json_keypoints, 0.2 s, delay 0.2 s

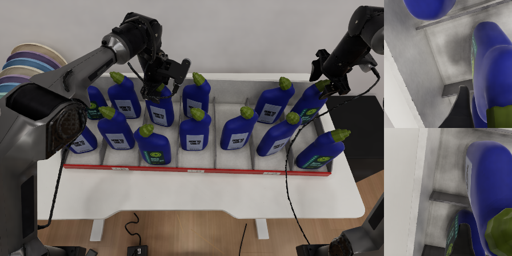R 443 -380 214, 6 0 -100, -98 -17 -6, 60. L 439 90 201, 9 -3 -100, -95 31 -10, 62. Camera 1 4 725, 51 -1 -86, -1 -100 1
{"right": {"points": [436.4, -380.0, 333.5, 482.5, -373.6, 215.9, 404.2, -387.0, 211.4]}, "left": {"points": [427.8, 93.9, 320.1, 400.2, 102.7, 196.6, 477.8, 77.4, 204.7]}}

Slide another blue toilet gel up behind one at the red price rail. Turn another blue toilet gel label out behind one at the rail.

{"right": {"points": [441.0, -381.3, 308.0, 478.0, -375.0, 188.5, 407.3, -387.1, 187.5]}, "left": {"points": [424.4, 95.1, 309.3, 402.7, 101.7, 187.5, 461.0, 82.7, 191.6]}}
